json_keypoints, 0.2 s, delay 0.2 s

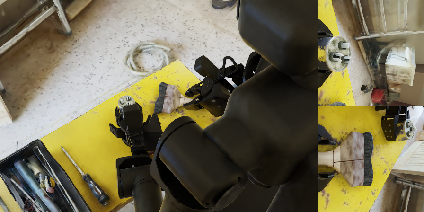R 391 -94 21, 52 50 -69, 68 -73 -2, 45. L 478 91 32, 90 -36 -26, -37 -93 1, 51. Camera -209 466 1168, 46 -34 -82, -59 -80 0
{"right": {"points": [328.7, -154.8, 104.0, 369.3, -70.8, 21.9, 413.4, -118.1, 20.7]}, "left": {"points": [370.2, 134.2, 63.0, 464.7, 57.9, 32.8, 491.0, 123.9, 31.8]}}

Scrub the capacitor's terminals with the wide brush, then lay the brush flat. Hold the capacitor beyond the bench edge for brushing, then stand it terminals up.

{"right": {"points": [328.9, -155.1, 103.3, 364.3, -65.9, 21.1, 418.3, -124.0, 19.6]}, "left": {"points": [371.3, 135.2, 63.9, 458.5, 40.8, 34.1, 499.2, 142.6, 32.5]}}
